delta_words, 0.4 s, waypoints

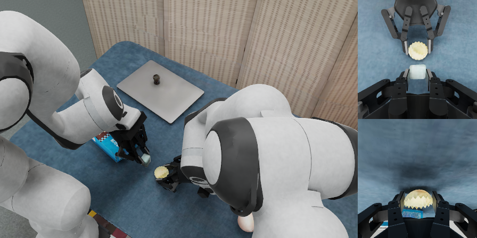R -48 923 479, -66 70 28, -39 0 -92, 45. L -119 861 514, 42 89 -21, -45 0 -89, 27. Camera 943, 0 79 61, 100 0 0

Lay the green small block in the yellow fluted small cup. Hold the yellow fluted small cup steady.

R right 0 tipaway 0 close 15 L right 24 down 5 near 12 tipaway 0 close 15
